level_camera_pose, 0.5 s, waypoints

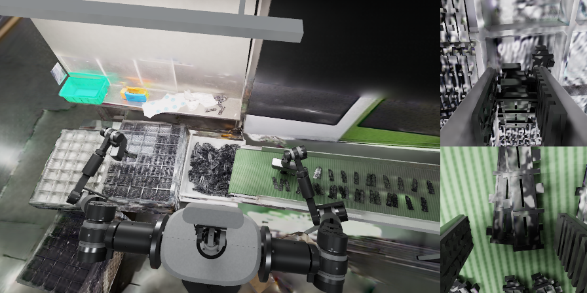R 415 1304 575, 22 96 15, 94 -16 -31, 52. L -556 1313 676, 2 100 5, 8 -6 99, 22. Camera 1582, 2 87 49, 100 -2 0
R604826394522596515594484469052 L361828419502600505508494599022

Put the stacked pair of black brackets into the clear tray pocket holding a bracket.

R605830393522596515594483469052 L361833419503600505508495600000
